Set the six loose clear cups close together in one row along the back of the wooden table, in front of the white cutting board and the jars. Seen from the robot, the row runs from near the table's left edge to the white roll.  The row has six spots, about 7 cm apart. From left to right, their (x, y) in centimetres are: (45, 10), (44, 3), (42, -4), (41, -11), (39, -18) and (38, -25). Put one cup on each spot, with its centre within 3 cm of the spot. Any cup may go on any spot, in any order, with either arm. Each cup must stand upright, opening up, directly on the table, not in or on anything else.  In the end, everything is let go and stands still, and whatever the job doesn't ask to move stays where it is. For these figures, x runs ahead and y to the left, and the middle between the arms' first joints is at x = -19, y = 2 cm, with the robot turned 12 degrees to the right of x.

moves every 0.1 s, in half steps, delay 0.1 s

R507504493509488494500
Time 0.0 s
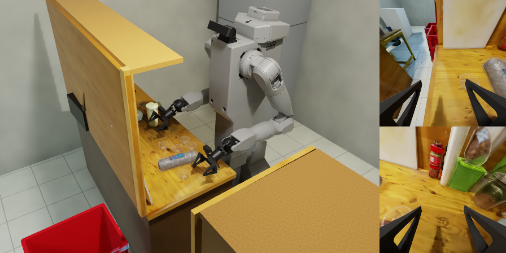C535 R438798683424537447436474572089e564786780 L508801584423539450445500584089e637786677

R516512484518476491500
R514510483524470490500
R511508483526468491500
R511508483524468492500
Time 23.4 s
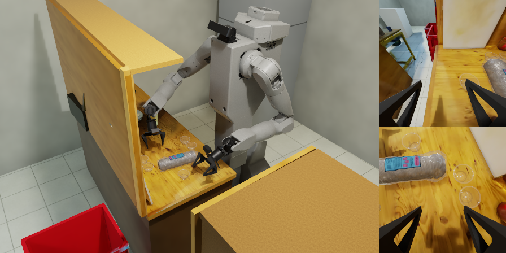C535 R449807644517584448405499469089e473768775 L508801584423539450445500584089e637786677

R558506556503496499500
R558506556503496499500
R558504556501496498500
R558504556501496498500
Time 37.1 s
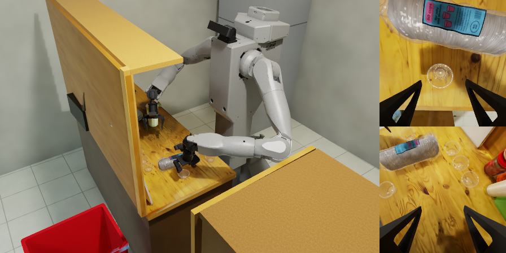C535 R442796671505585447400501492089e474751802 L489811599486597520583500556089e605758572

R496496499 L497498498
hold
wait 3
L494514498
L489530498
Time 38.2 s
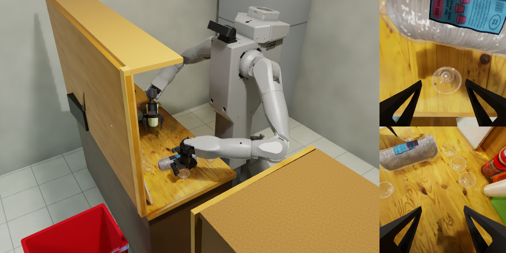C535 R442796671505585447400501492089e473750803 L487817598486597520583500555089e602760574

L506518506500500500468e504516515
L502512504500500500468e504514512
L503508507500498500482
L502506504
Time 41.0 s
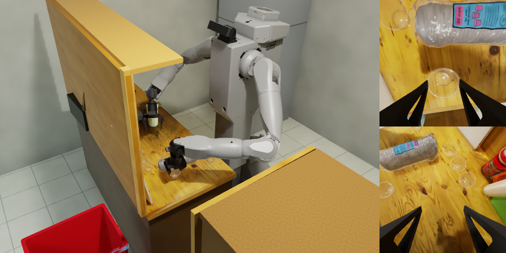C535 R442796671505585447400501492089e473750803 L475812592492597523593499538062e587759574

L412484508498524503500e407478502
L413482514499526504500e407472502
L422482512501524503500
L428490507499520502500
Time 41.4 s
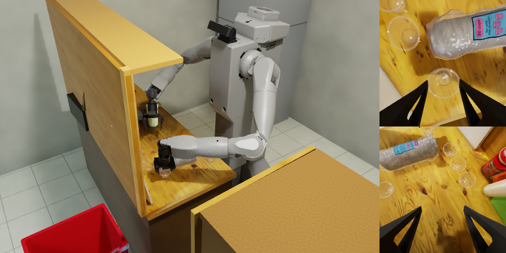C535 R442796671505585447400501492089e473750803 L461813595497597524598498520062e571757575

L440498510499518502500
L451506512499516502500
L470504509499510502500e467482502
L482508502e481482497
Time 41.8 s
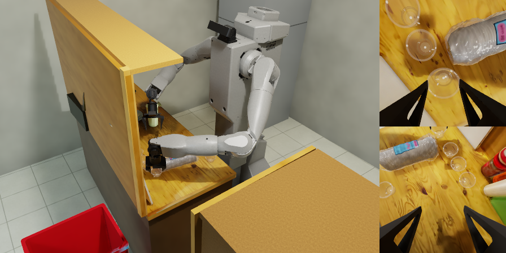C535 R442796671505585447400501492089e473750803 L451814598500597525600498508062e560755579

L485508494
L486508488
L490510493
L489508498
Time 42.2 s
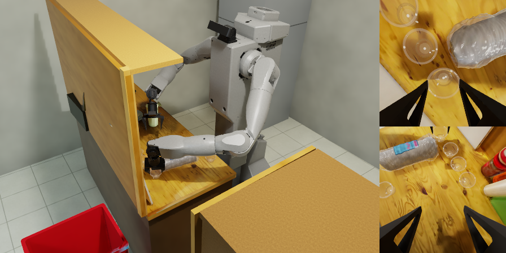C535 R442796671505585447400501492089e473750803 L450817597500597525600498508062e558754579

L492510502
L494512501e493492496
L497512498e494490494
L497504493
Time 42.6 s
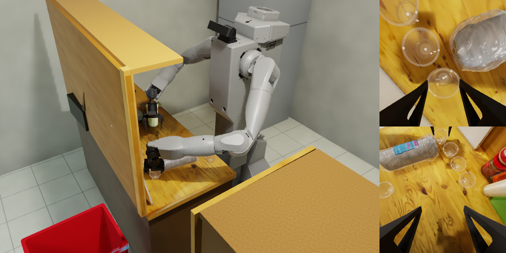C535 R442796671505585447400501492089e473750803 L449819598499597525600499507062e557754579

L496502492
L498502496500502500521
L497500498500502500521
L498498496499500502514
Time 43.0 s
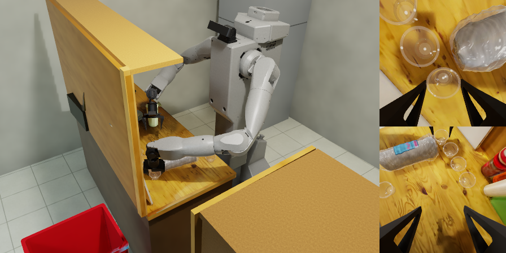C535 R442796671505585447400501492089e473750803 L449820598500597525600499507081e557754579

L497494498
L496494495
L495496497
L494496498
L495496497
L495496497
L495496497
L497496498
L497496498
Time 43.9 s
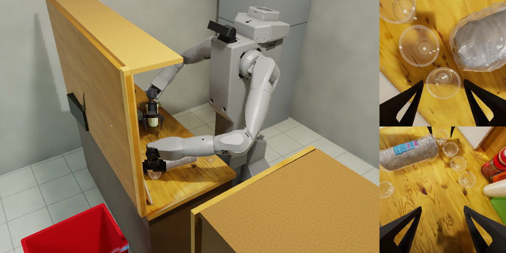C535 R442796671505585447400501492089e473750803 L449820598499597525600499507083e557754579

L497496498
L497496498
L497498498
L497498498
L498496499
L498496499
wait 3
L498482499500500500508
L498466499500500500508
L500438500502498501505
L501416498506494502500
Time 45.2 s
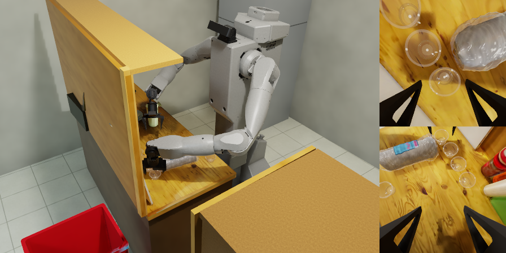C535 R442796671505585447400501492089e473750803 L448815599499597525600500507090e557752577

L517406514508490503500
L531408533508488503500
L547448551509492501500e545486470
L553486557507494500500e546496478
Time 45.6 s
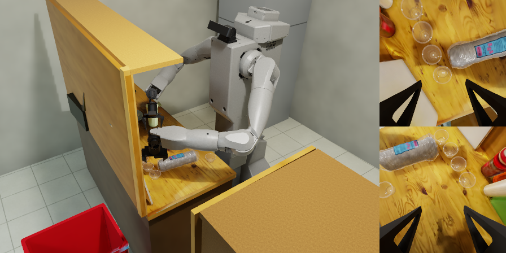C535 R442796671505585447400501492089e473750803 L450797603494595530599502514090e561749573

L557506555506494499500
L537508535506494499500
L539510539506496499500
L542510548506494499500
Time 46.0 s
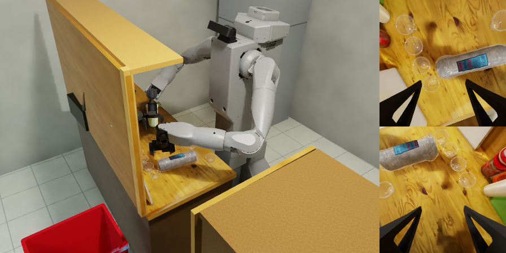C535 R442796671505585447400501492089e473750803 L459796613492594533598502518090e569750571

L556510564507494500500
L541512542506494499500
L542512541506496499500
L542508548507494500500e536512500
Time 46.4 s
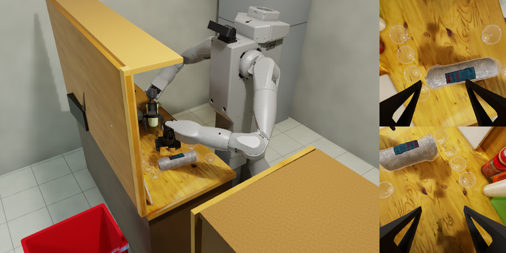C535 R442796671505585447400501492089e473750803 L466796622490593536598502521090e575753571

L553510560507492500500
L541512542507496497500
L541512542507496497500
L544510549506494499500
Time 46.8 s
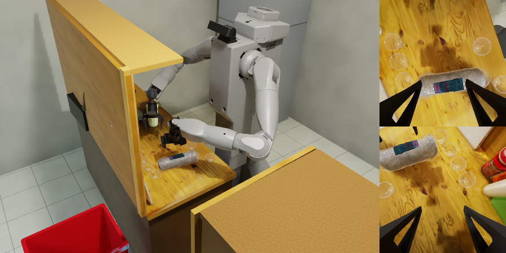C535 R442796671505585447400501492089e473750803 L473797632488591539596502527090e581755571

L555508561507494500500
L541510547506496499500
L542512545506496499500
L543508551507494500500
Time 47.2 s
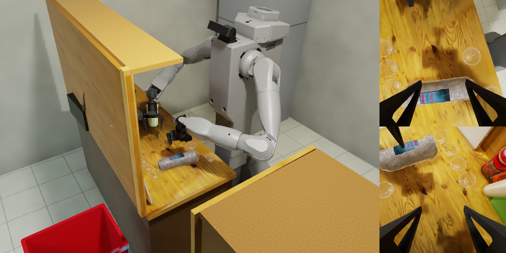C535 R442796671505585447400501492089e473750803 L480797641486590542596502530090e586759573

L555510561508494498500
L542512545507496497500e535530524
L540518544506496499500e537534527
L541520550506494502500
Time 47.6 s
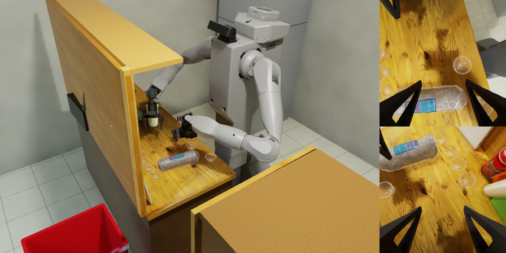C535 R442796671505585447400501492089e473750803 L487797649483588544594502534090e592763576

L548524557508494498500
L540518544508498496500
L527520528504496498500
L520522523
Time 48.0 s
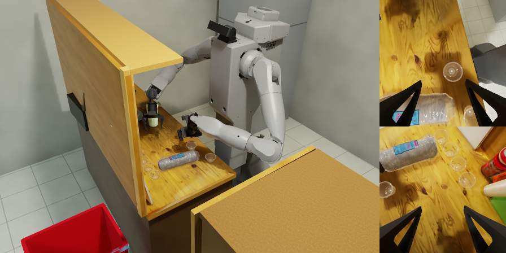C535 R442796671505585447400501492089e473750803 L493801657481586546593501537090e599767581

L524522526504498498500
L524522526504498498500e527522528
L517518521e524522526
L515516520504498498500
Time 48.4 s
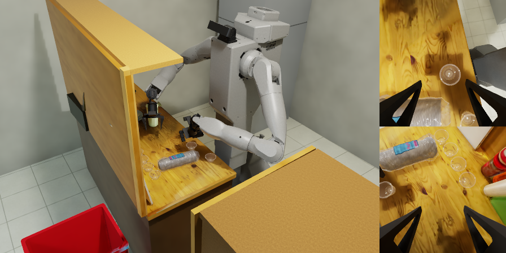C535 R442796671505585447400501492089e473750803 L496804660479586546592501539090e602770584

L513512516
L513512513503498499500
L511512512
L514514515503498499500
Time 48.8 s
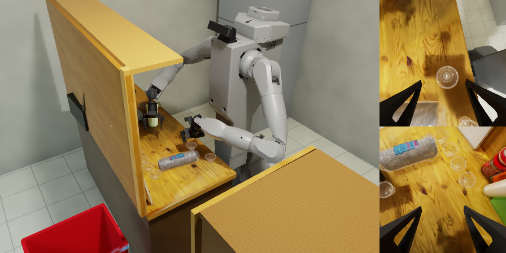C535 R442796671505585447400501492089e473750803 L498806662479585547592500540090e604771586

L509510511
L507506507
L504502505
L504502505
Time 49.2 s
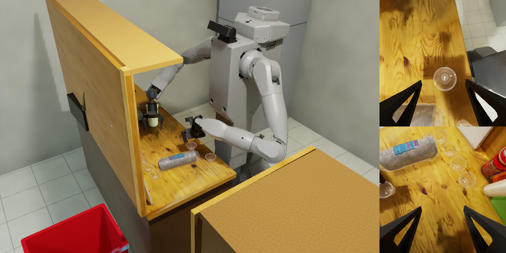C535 R442796671505585447400501492089e473750803 L499807663479585548591500541090e606772587

L504502505
L503502502
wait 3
L501514503
L500528507
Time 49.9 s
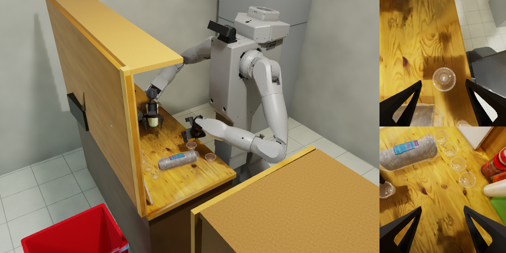C535 R442796671505585447400501492089e473750803 L499807663478585548591500541090e606773588

L500542510
L502550511
L504546508
L504538505
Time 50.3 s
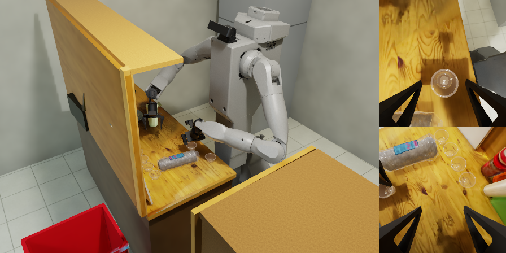C535 R442796671505585447400501492089e473750803 L499814665478585548591500541090e607774590

L499528502e508512520
L499522502e507512519
L501512506503502499468
L503504502503502499468
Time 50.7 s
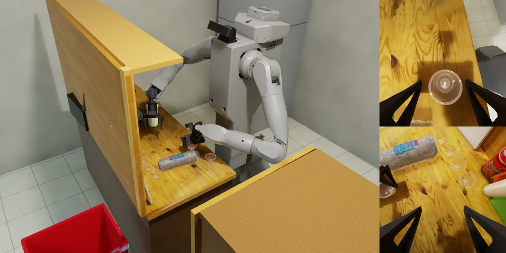C535 R442796671505585447400501492089e473750803 L498819665477585548591501541083e609776593

L503502499501500498481
hold
hold
hold
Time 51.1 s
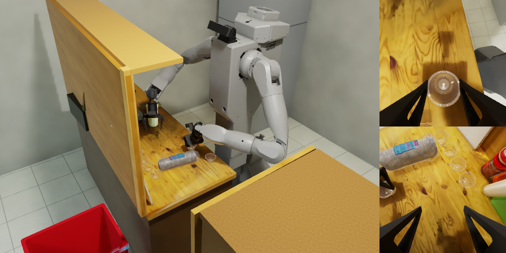C535 R442796671505585447400501492089e473750803 L498819665477585548591501541062e609776593

L503498499501500498506
L503494499
L500480500
L500466500
L497456501
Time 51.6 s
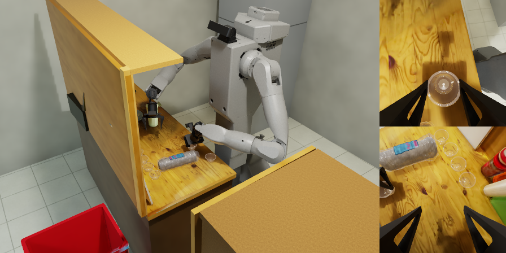C535 R442796671505585447400501492089e473750803 L499818666479585549591499541062e609776593

L493456496
L491472492e494502501
L493488493e499504504
L497498498
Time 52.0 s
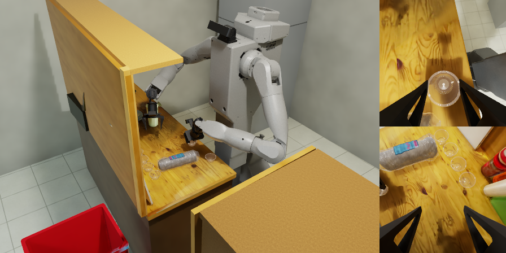C535 R442796671505585447400501492089e473750803 L498811664477585548591501542062e608776592

L504502505
L504502505
hold
hold
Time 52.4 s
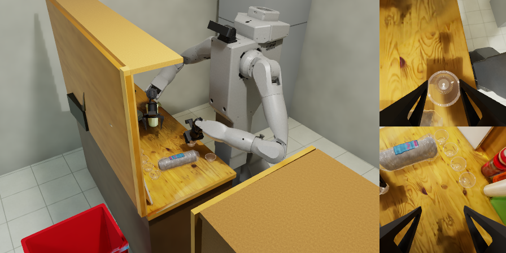C535 R442796671505585447400501492089e473750803 L498811664478585548591500541062e608776592

L498484499
L498466499500498500500
L496436495499496502500
L491416489499494502500
L472410459498492503500
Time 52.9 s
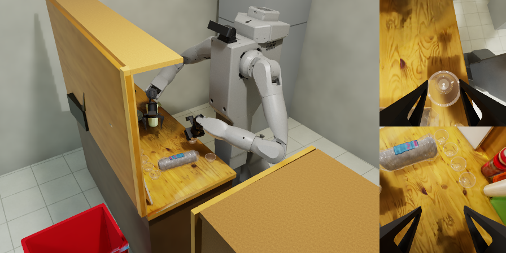C535 R442796671505585447400500492089e473750803 L499802666478584549590498543062e606775591

L459418432498492503500e474482475
L456452419498492503500e483486482
L456484422496492502500
L467506434498494499500
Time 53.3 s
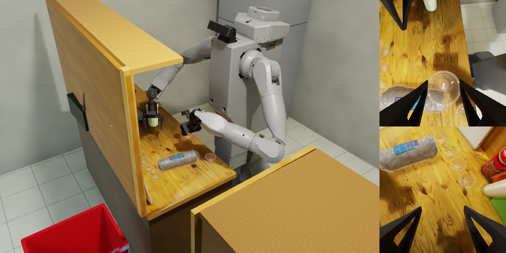C535 R442796671505585447400500492089e473750803 L493791654474584548588500548062e603773587

L475500454
L473494448499496502500
L468494440499496502500
L462496428499494502500e488496497
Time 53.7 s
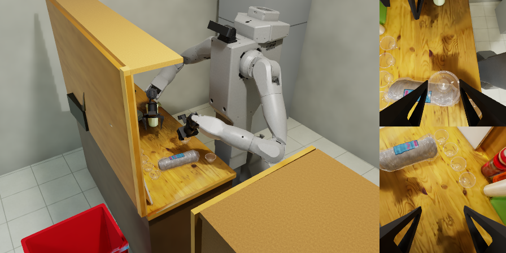C535 R442796671505585447400500492089e473750803 L488792645474584547587499550062e602771585

L470496444497494501500e490502500
L473498450497496501500
L472500452500498500500
L462496435502494501500
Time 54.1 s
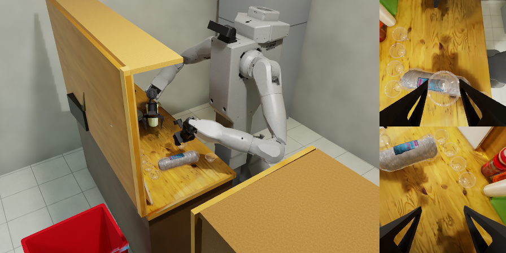C535 R442796671505585447400500492089e473750803 L483793633473585546585499553062e601770584

L468492447499494502500
L470492451499496502500
L468494447499498502500
L460494430499494502500
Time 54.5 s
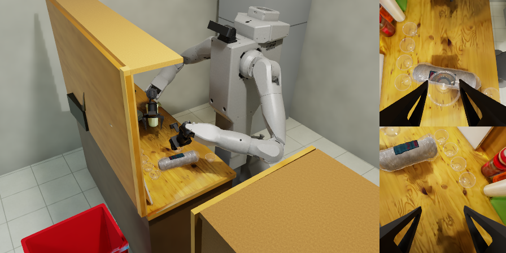C535 R442796671505585447400500492089e473750803 L478793624471585545583499556062e598769583

L471492447499494502500e481500499
L471488449499496502500e477500502
L467496449500496500500
L463500437500494500500
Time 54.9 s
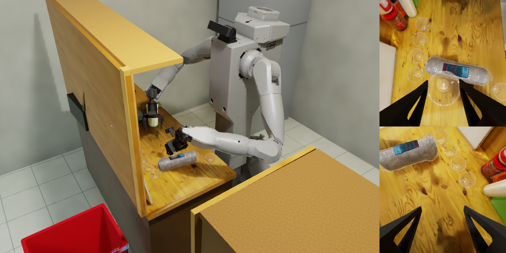C535 R442796671505585447400500492089e473750803 L472793611469585543581499559062e595768582

L470494451
L470488451499496502500
L466492443499496502500
L458490430499494502500
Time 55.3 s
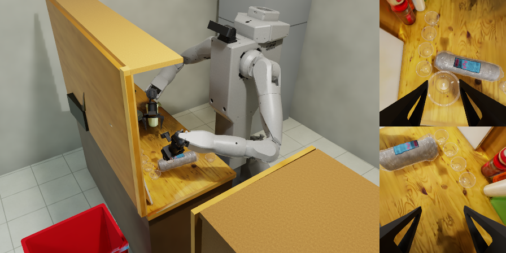C535 R442796671505585447400500492089e473750803 L467793601468585542579499562062e591767581

L470490451
L470494451499496502500
L468504444499496502500
L461510433499494502500
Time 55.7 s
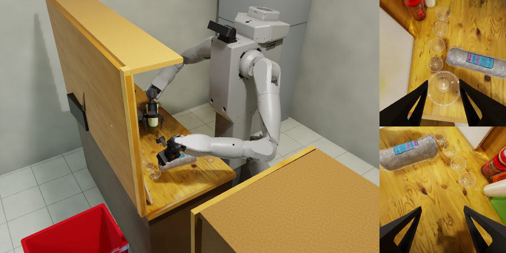C535 R442796671505585447400500492089e473750803 L462794592467585541577499564062e587765580

L472532452499494502500
L479552474499494502500
L488560489500494500500
L496564499
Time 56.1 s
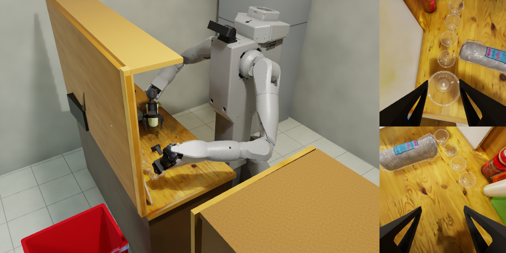C535 R442796671505585447400500492089e473750803 L457800583464585539574500567062e583766581

L501560503500496500500
L500550500
L502532501
L500524500
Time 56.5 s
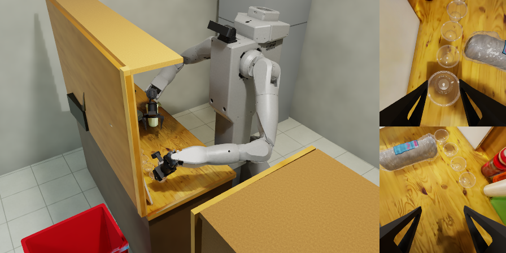C535 R442796671505585447400500492089e473750803 L457811584464585539573500569062e583769584

L498522499
L498522499
L498522499
L498518499
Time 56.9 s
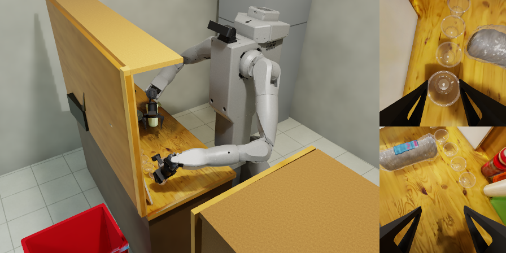C535 R442796671505585447400500492089e473750803 L457815583464585539573500569062e583770585

L498516499
L500516500
L500514500
L499512502
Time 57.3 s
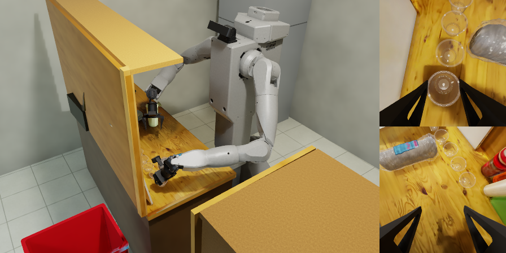C535 R442796671505585447400500492089e473750803 L457817583464585539573500569062e583771586

L497508501
L498504499500498500521
L498502499500498500521
L500502500500500500514
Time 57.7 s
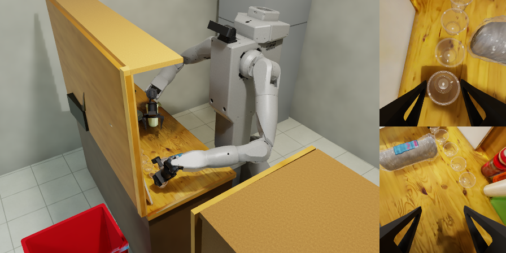C535 R442796671505585447400500492089e473750803 L457819584464585539573500569081e583771586

hold
hold
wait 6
L498482499500500500508
L498464499500500500508
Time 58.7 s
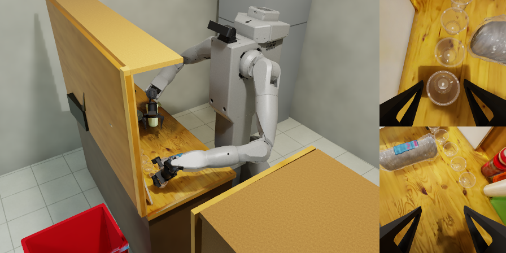C535 R442796671505585447400500492089e473750803 L457819584464585539572499569084e583771586

L513440506500500500505
L525420517
L545440523
L558476532
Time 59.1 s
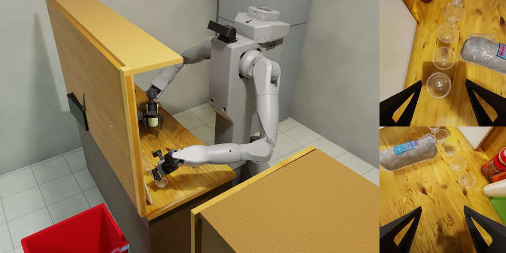C535 R442796671505585447400500492089e473750803 L459807586463584539572500569090e586770584

L571506548
L555514540
L551508532
L554500534
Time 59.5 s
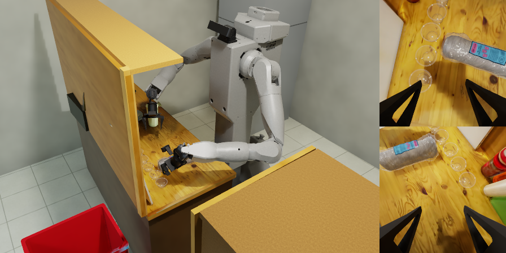C535 R442796671505585447400500492089e473750803 L471807595464585539573499569090e599770584

L564498541
L552512533
L553512536
L556504538
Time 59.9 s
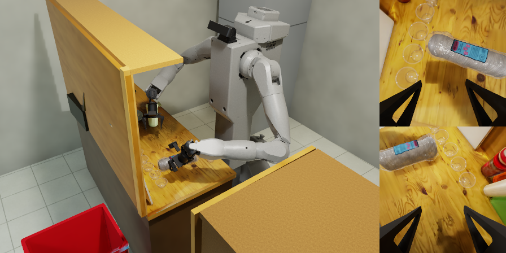C535 R442796671505585447400500492089e473750803 L479806601464585539573500569090e607771586

L566504549
L552508533e550506519
L550506534e549506521
L555504537
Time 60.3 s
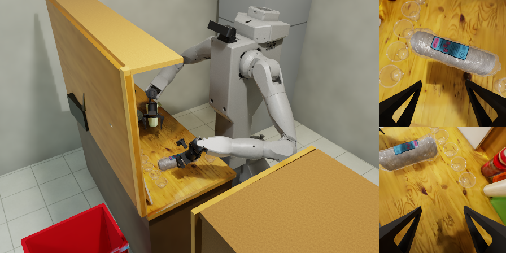C535 R442796671505585447400500492089e473750803 L489807607463585538572500569090e617771588

L566506552
L554510539
L552508533
L553502536
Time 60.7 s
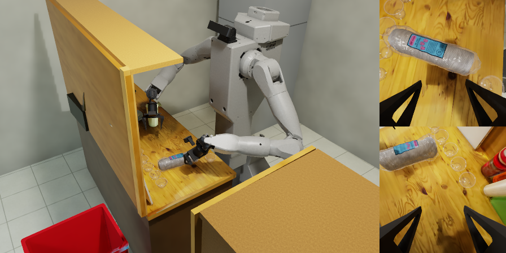C535 R442796671505585447400500492089e473750803 L499808616464585539573499569090e627771592

L566502545
L554508539
L554508539
L555502537e556492528
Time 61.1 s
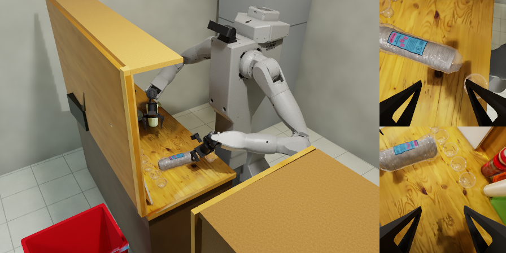C535 R442796671505585447400500492089e473750803 L509808623464584539573499569090e638769595

L561502541e561488531
L547508537
L539506531
L533502522
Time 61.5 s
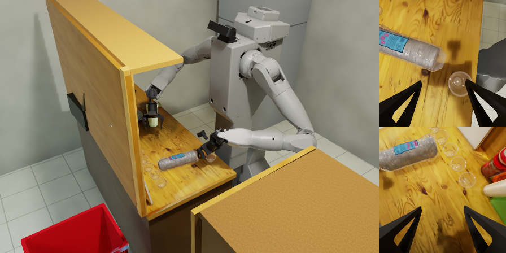C535 R442796671505585447400500492089e473750803 L518809629464584539573499569090e646768599

L531500518
L530504520
L523502516
L518500512e519498518
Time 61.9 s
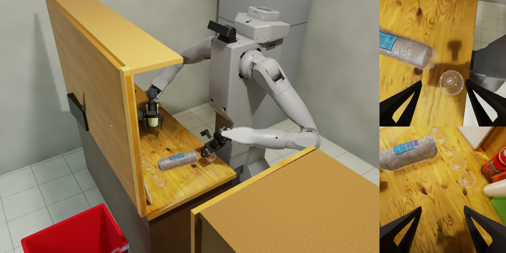C535 R442796671505585447400500492089e473750803 L523809633464584540572499569090e650766601

L514500507e517500518
L515502510
L515500517
L514498515
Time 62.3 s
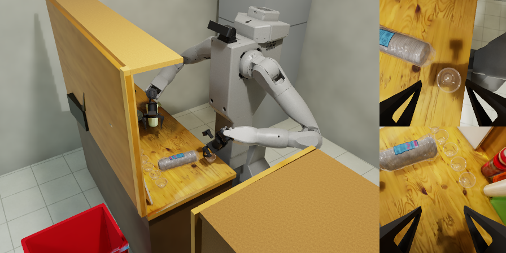C535 R442796671505585447400500492089e473750803 L525809633464585538572500570090e653765603

L510498509
L506500506
Le503504509
Le503504509
